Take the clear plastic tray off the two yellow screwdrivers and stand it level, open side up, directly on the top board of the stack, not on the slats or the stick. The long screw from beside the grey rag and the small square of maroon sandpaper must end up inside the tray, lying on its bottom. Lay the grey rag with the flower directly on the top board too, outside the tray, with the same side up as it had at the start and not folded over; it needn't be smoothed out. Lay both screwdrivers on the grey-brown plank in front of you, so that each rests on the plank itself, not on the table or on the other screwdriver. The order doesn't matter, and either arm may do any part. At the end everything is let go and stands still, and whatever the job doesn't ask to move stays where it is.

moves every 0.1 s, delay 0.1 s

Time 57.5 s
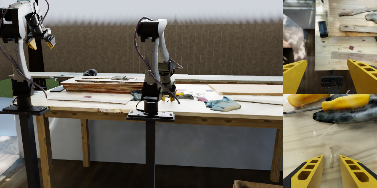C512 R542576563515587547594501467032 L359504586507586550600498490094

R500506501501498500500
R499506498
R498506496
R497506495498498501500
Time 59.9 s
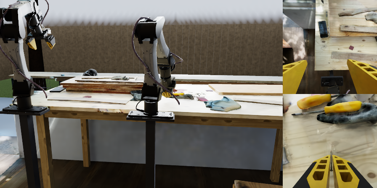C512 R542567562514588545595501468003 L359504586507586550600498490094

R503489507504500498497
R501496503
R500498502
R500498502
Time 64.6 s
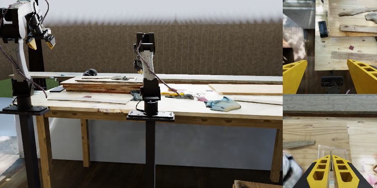C512 R504548652503575566600502493003 L359504586507586550600498490094

R497533500495500499497
R497530498495500499497
R498529497495501499497
R498528497495501499497
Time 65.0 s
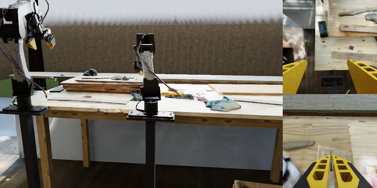C512 R504549653503575567600502493003 L359504586507586550600498490094

R498529496494501499497
R498529495494501499497
R498529495494501499497
R499526495494501499497
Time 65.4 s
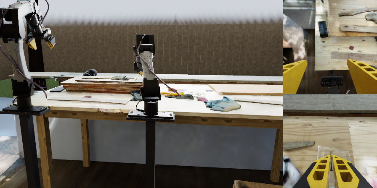C512 R504551653504575566600502493003 L359504586507586550600498490094

R500518496496501499497
R501509497
R501502498
hold
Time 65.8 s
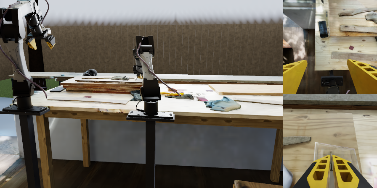C512 R504556652505578563600500492003 L359504586507586550600498490094

hold
R500499500500500500514
R500499500500499500509
R500499500500499500505
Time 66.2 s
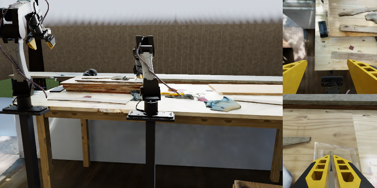C512 R504556652505578563600500492013 L359504586507586550600498490094

hold
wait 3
R499482506504500501500
R499466512507500501500
R499454513508500501500
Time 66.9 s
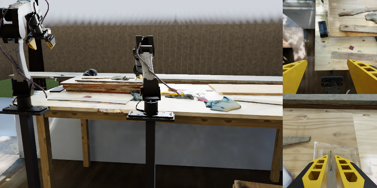C512 R504556652505578562600500492012 L359504586507586550600498490094

R499448513509500501500
R508466497504493500500
R517483483500487499500
R523489472498481497500
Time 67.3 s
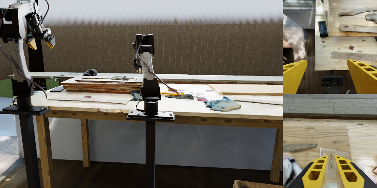C512 R504547653503576565600501494012 L359504586507586550600498490094

R530475470500478497500
R529465471503476498500
R524465471504474498500
R520473470503473498500
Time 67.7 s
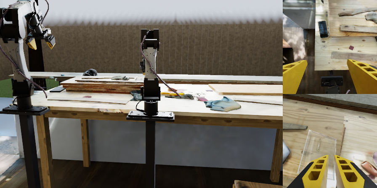C512 R515549643494581559599499512012 L359504586507586550600498490094

R518480468501473497500
R519484467500473497500
R520484468502473498500
R521484469503473498507
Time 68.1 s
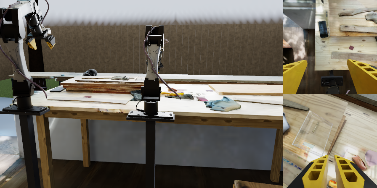C512 R523549632483584551594499534012 L359504586507586550600498490094

R520485469503473498507
R520486470504473497508
R519488471504473497500
R520488470504473498506
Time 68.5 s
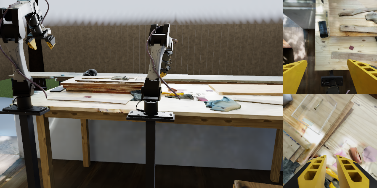C512 R532552621473588540584501554021 L359504586507586550600498490094

R521489471505473498500
R523490474506474497506
R524491475506474497500
R524494476505473497506
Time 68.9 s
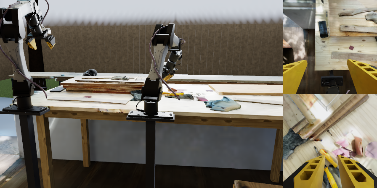C512 R541554607465590527568504573029 L359504586507586550600498490094

R525496478505473497500
R526504480505473497506
R526510478503473497500
R524513481503476497500
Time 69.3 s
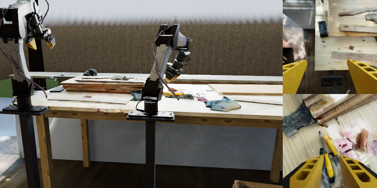C512 R547555599462591518552505586035 L359504586507586550600498490094

R522513485504481497500
R519511488504485497500
R513507491503490498500
R509510492501492500500
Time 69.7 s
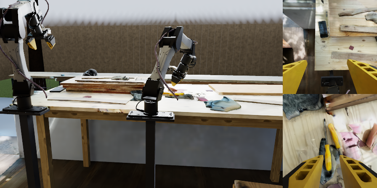C512 R554558593462592513535501594036 L359504586507586550600498490094

R505513492499494501500
R505515492499495501500
R505514492499496501500
R505512493499497501500
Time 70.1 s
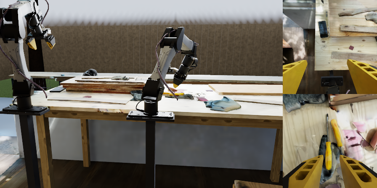C512 R555561592462592511530502595036 L359504586507586550600498490094

R505511494499497501500
R505512494
R505512495500497500500
R504509496
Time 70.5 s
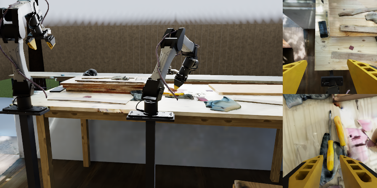C512 R556564590461592508528503596036 L359504586507586550600498490094

R504506497
R503505498
R503504499
R503504499
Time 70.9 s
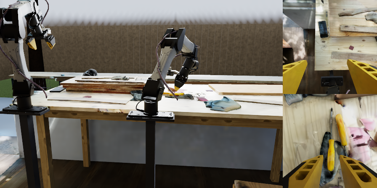C512 R556564589462592508526503596036 L359504586507586550600498490094

R503504499
R502503499
R501502500
hold
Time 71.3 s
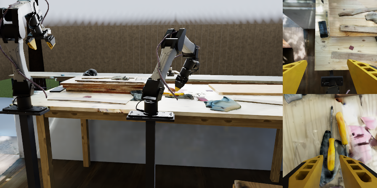C512 R557565589461592508526503596036 L359504586507586550600498490094

hold
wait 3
R498507497498501502500
R497515493496501503500
R498522493497502503500
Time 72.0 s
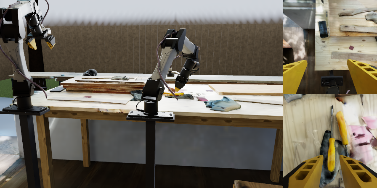C512 R557567588461592507526504596036 L359504586507586550600498490094

R500524495498502502500
R501519499500501501500
R502516502501501500500
R503514504501500499500
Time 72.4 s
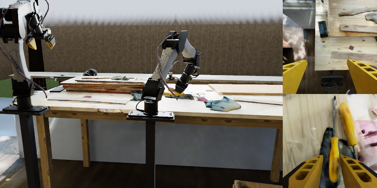C512 R557573587458591507528505596037 L359504586507586550600498490094

R504512504501500497500
R504512503500500497463
R502512497498500497463
R501510495496499498480
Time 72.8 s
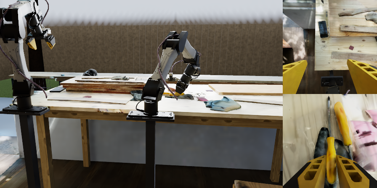C512 R557574590459590512528500596020 L359504586507586550600498490094

R501510494496499498480
R501509494496499497480
R504498498497499496490
R506487501499499495490
R504475499498499496490
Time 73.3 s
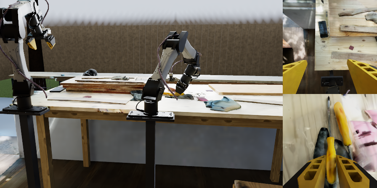C512 R557574590459590512528500596020 L359504586507586550600498490094

R502463496496499497490
R502468500499499497490
R505477506503500496490
R504483505503500496490
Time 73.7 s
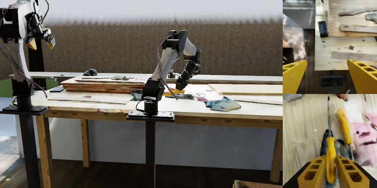C512 R557569588458590507528506596020 L359504586507586550600498490094

R503484505503500496490
R503484505503500496490
R503484505503500496490
R503484505503500496490
R503485504503500497490
R502488502
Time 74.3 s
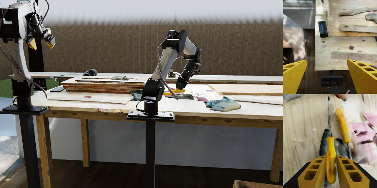C512 R558567588460591508528504596020 L359504586507586550600498490094

R501494501
hold
hold
hold
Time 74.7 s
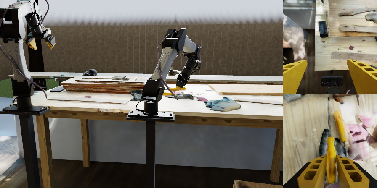C512 R559564589461592510528502596020 L359504586507586550600498490094

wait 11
R490494491
R482488482
R474483478500499500490
R470479481
R465485484502498500490
